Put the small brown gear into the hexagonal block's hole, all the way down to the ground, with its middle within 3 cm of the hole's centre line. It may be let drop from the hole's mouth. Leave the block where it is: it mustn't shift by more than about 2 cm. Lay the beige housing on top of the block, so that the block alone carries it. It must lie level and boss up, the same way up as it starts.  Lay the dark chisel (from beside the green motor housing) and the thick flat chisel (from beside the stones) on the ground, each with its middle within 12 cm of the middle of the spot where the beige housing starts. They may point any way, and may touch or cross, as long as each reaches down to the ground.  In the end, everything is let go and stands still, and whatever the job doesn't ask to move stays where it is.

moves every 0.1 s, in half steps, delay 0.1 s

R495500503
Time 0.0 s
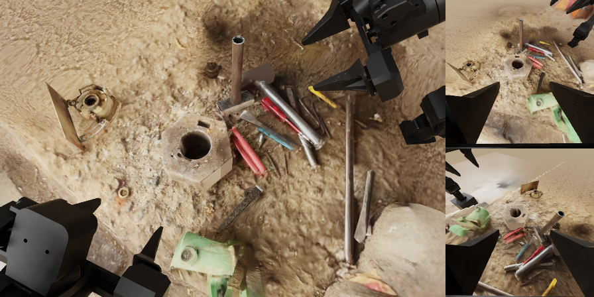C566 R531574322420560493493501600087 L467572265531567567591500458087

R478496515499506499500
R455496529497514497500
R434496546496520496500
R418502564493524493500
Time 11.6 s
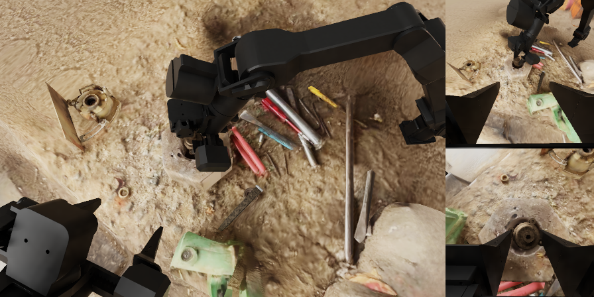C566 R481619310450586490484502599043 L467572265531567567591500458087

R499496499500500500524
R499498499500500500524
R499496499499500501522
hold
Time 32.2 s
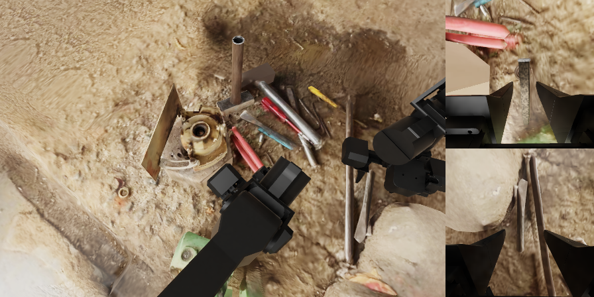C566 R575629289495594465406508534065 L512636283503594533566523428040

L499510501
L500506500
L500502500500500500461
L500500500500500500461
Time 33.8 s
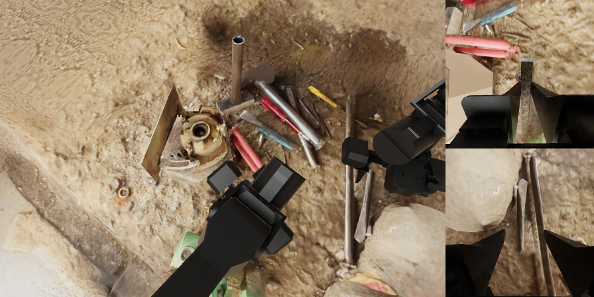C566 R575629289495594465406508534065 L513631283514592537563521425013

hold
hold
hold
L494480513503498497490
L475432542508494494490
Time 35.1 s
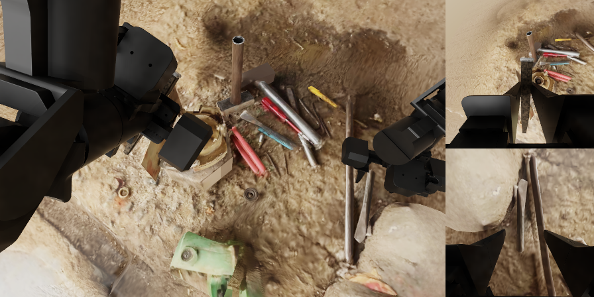C566 R575629289495594465406508534065 L474565305515572568582529450013

L496494499
hold
hold
hold
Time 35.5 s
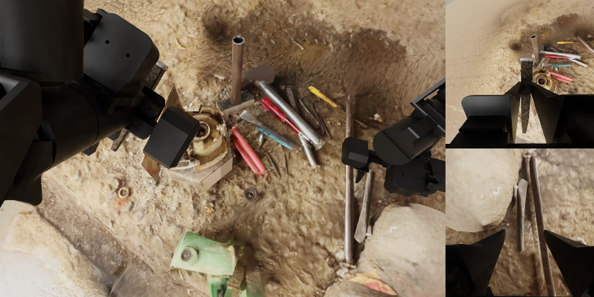C566 R575629289495594465406508534065 L472563305515571569582530451013

L484514518500498503490
L445552561498490511490
L388608609494478522490
L333660635489470530490
L286694627485466532490
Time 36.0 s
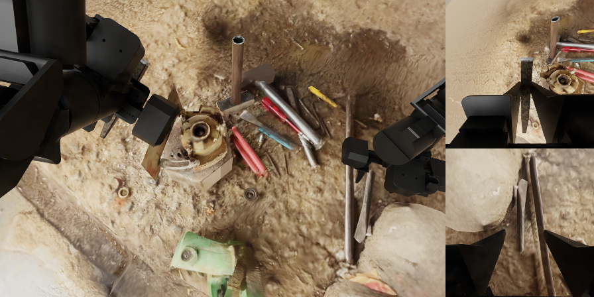C566 R575629289495594465406508534065 L457578319502574568583536458013

L264704597482466532490
L272698556482470529490
L312662524484476523490
L383602505489486512490
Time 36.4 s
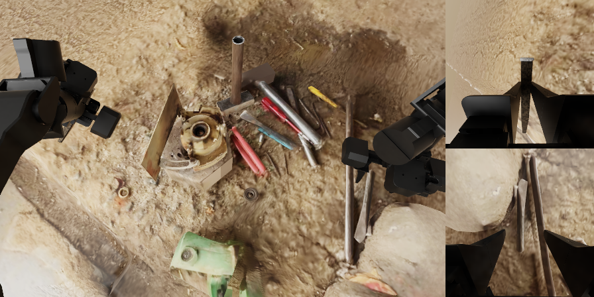C566 R575629289495594465406508534065 L412619336473579555582549470013

L453538501496494504490
L494504500
L504496501
L501500501
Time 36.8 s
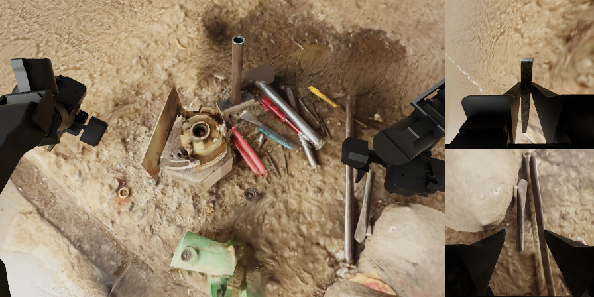C566 R575629289495594465406508534065 L402628336468580551581551471013

hold
hold
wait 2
L500510503497496503490
L505516507495494506490
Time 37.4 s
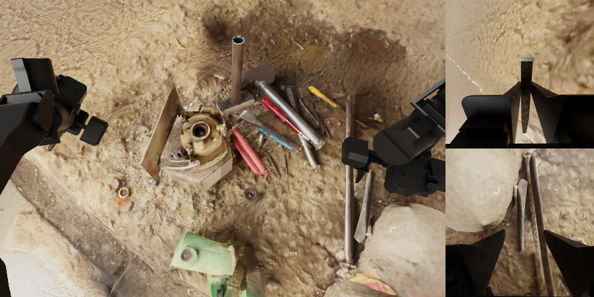C566 R575629289495594465406508534065 L402628336467579551581552472013

L505522507495494506490
L503524503496494504490
L499522501
L501524501
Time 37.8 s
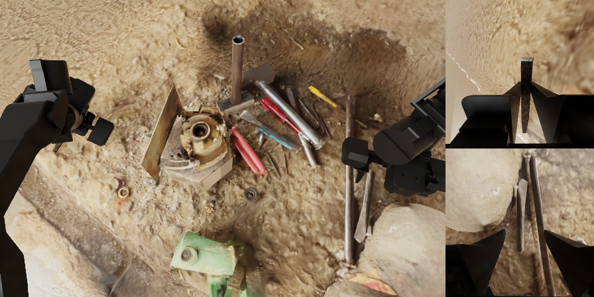C566 R575629289495594465406508534065 L403633337462580547580554473013

L499518501
L499514501
L500510500
L503504500
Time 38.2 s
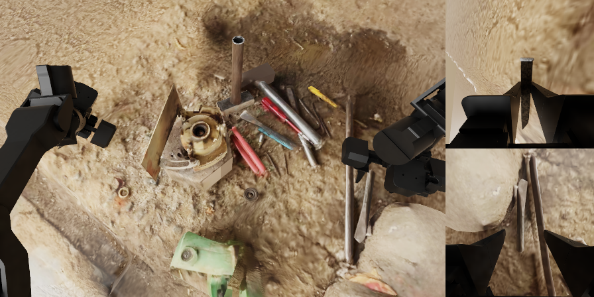C566 R575629289495594465406508534065 L403636337462580547580554474013

L501502499500502500522
L500500500500502500522
L501502501500500500520
hold
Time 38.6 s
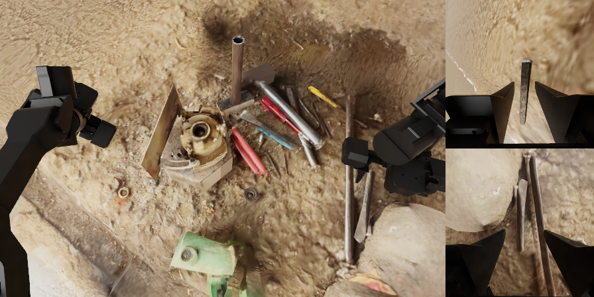C566 R575629289495594465406508534065 L403635338462579548580554474036

hold
L500504497
hold
hold
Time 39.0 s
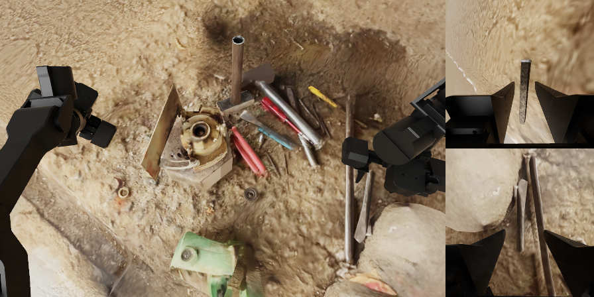C566 R575629289495594465406508534065 L403636337462579547580554474035

L503488500
L503480497500502500500
L504478496501504499500
L501478496503504497500
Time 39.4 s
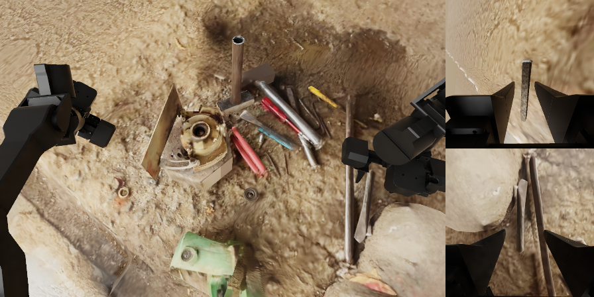C566 R575629289495594465406508534065 L403634337462579548580554474035

L505480494503504497512
L505480494503504497512
L507480493503504500516
L507482490503504500508
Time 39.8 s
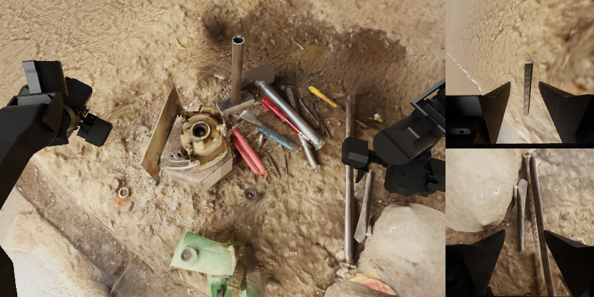C566 R575629289495594465406508534065 L404629336465579550580553473050

L505490494501504499506
hold
hold
hold
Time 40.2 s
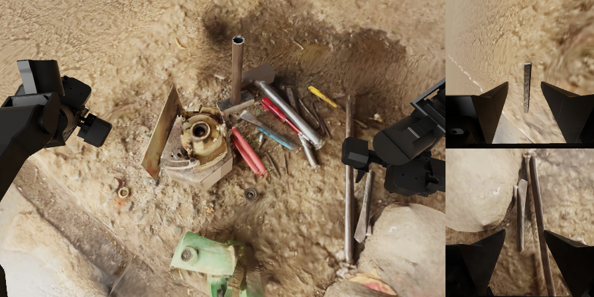C566 R575629289495594465406508534065 L405627335467579552580553472057

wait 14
R507508498501502501482
R513518498501504501482
R512524495501504501478
R505526497501502501491
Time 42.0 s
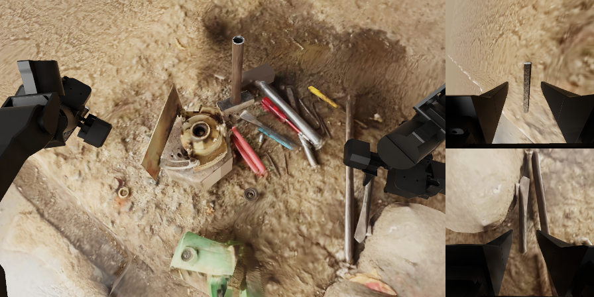C566 R577632289494594466407507536040 L405627335467579552580553472057

R503526497501502501486
R500528497
R498526496
R500526497
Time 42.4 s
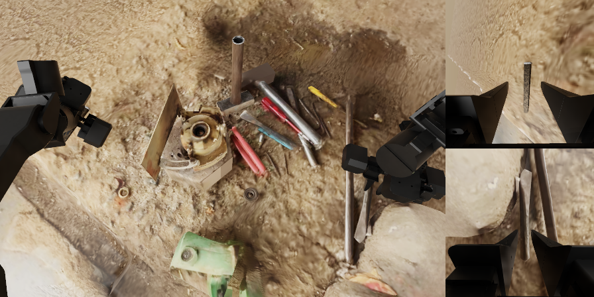C566 R577637288493594467407506537024 L405627335467579552580553472057

R500520497
R500516497
R499508499
hold
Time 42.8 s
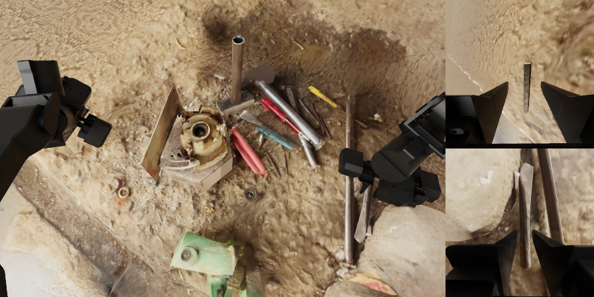C566 R577640287493594467407506537025 L405627335467579552580553472057

R501502501500500500474
R501502501500500500474
R501502501500500500483
R500500500500500500484
